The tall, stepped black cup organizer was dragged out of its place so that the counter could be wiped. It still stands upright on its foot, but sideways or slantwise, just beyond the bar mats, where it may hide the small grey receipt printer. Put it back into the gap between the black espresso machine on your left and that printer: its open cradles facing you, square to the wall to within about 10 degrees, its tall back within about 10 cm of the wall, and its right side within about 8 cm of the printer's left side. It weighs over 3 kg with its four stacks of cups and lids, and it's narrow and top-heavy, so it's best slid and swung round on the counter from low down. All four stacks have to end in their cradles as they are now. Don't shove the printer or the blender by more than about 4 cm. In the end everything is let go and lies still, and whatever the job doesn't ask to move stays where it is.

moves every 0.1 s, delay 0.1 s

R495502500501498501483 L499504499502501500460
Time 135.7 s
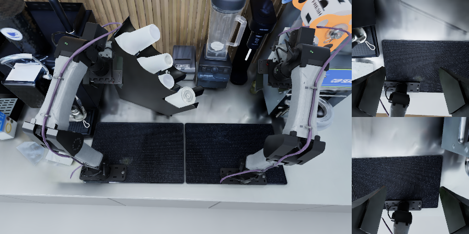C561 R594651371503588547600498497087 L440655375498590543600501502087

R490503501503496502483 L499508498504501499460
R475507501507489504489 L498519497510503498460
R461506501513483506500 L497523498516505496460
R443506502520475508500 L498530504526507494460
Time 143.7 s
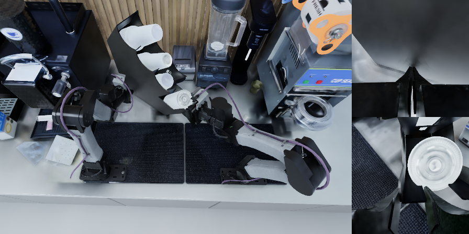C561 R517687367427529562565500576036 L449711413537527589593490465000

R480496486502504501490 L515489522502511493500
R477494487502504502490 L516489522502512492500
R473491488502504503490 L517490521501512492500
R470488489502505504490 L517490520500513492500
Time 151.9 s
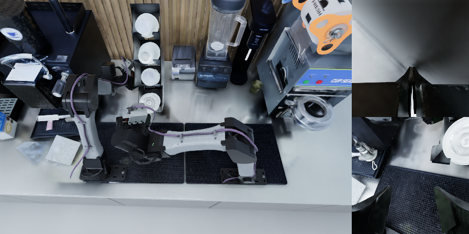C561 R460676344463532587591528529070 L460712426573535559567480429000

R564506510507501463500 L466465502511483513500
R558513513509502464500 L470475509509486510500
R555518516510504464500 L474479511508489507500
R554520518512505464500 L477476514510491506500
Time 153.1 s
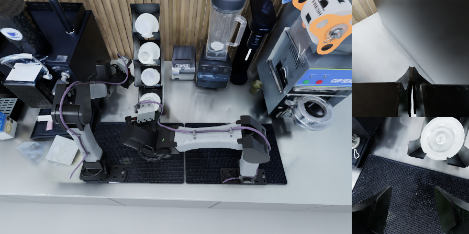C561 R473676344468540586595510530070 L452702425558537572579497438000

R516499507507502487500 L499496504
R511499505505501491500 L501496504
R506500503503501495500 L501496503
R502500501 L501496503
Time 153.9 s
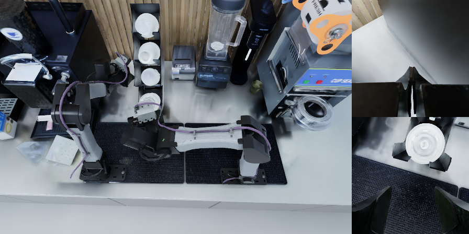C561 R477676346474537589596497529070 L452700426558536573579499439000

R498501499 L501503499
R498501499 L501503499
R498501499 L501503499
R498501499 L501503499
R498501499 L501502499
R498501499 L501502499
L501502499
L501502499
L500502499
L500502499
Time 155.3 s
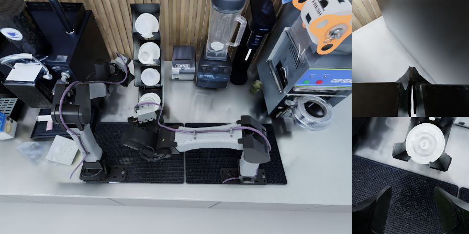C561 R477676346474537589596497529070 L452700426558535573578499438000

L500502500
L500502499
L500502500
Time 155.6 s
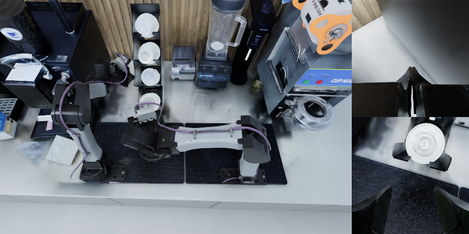C561 R477676346474537589596497529070 L452700426558535573578499438000

done
